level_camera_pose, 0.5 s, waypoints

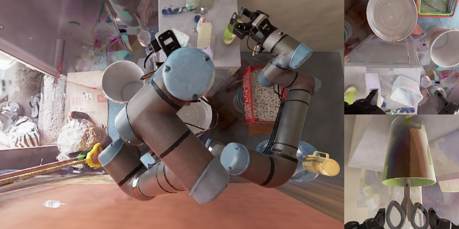R 284 617 518, -57 27 78, -81 -1 -59, 69. L 24 492 231, 0 89 46, -100 -1 1, 88. Camera 1396, 0 99 14, 100 0 0
R571654379443527578419499441069 L506623308500589546400499501088

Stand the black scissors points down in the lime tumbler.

R571657379443527577419499441060
